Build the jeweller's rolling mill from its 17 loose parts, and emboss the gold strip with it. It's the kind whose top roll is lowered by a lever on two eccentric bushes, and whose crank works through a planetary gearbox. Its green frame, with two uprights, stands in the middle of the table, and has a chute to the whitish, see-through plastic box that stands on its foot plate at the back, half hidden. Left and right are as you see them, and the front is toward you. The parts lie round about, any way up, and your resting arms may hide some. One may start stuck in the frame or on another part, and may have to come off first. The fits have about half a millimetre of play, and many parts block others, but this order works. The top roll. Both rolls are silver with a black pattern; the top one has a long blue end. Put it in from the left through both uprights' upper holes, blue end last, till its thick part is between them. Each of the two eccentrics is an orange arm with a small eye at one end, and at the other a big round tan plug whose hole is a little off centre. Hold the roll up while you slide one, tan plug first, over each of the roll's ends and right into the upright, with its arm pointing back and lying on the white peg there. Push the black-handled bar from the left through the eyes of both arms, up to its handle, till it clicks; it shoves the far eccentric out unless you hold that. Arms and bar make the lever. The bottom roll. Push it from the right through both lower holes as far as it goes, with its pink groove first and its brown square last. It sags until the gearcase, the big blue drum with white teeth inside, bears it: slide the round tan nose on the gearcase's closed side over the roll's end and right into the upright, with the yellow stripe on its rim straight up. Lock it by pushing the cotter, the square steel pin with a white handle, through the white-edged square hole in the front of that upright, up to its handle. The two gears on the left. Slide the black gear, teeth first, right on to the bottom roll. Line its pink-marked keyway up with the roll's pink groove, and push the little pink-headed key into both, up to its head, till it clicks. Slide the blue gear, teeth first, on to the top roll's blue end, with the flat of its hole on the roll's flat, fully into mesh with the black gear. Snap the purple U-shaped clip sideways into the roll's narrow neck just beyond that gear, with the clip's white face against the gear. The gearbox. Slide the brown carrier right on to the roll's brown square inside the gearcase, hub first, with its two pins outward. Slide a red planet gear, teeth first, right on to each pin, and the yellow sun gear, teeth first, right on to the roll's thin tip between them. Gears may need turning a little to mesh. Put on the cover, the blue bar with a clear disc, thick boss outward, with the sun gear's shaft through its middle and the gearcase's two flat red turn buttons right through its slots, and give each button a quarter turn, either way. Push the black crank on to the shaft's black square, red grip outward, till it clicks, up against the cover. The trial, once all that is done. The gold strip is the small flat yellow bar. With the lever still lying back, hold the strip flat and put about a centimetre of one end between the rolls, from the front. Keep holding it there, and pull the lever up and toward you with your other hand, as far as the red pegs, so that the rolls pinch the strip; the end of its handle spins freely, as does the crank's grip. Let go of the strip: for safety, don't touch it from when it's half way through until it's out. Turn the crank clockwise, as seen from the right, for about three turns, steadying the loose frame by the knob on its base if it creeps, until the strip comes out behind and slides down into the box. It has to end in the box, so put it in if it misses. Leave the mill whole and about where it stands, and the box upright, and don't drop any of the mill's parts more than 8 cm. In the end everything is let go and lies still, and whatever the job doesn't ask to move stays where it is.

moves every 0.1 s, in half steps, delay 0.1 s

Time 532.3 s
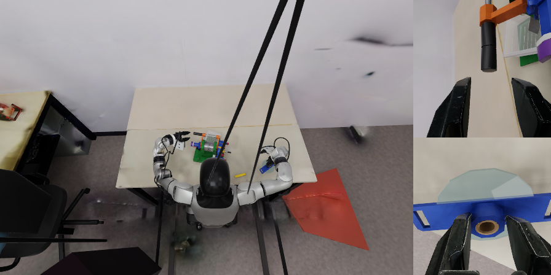C562 R592767344486599497586513550028e586708308 L472739385582533547492588453033e439731322

R445478525530478536490
R443480527530478536490
R439478526530478536490
R440476528530478536490
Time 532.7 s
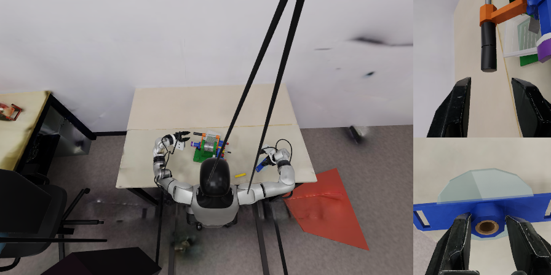C562 R582766348463592510574522564028e587707303 L472739385582533547492588453033e439731322

R441476526530478536490
R441474526530480536490
R439476524530480536490
R439476524530480538490
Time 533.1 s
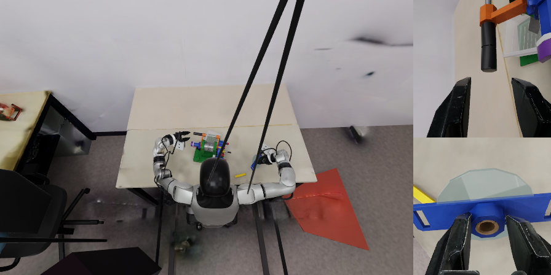C562 R573764351444581518561525576028e587708302 L472739385582533547492588453033e439731322

R439476524530480538490
R441474524530480536490
R439474524530480536490
R437476524530480536490
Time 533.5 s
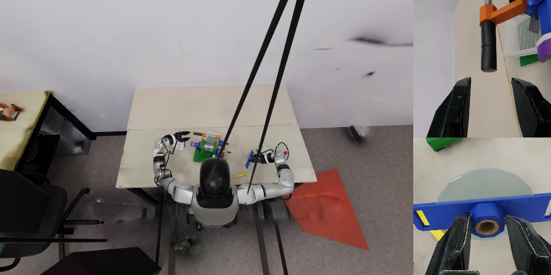C562 R563763354428566522548524585028e587713303 L472739385582533547492588453033e439731322

R435478525530480536490
R435478523530482536490
R437480524527484533490
R446478521526486529490
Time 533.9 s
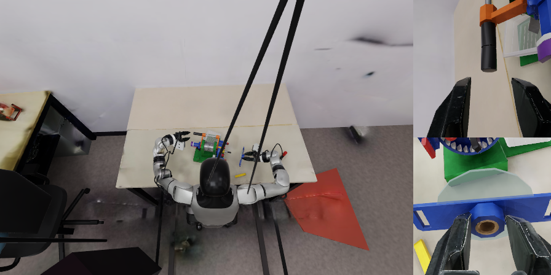C562 R552762358414546521533519592028e585721305 L472739385582533547492588453033e439731322

R454480519523488522490
R474484512516492513490
R478486510512492510490
R476488510512494512490
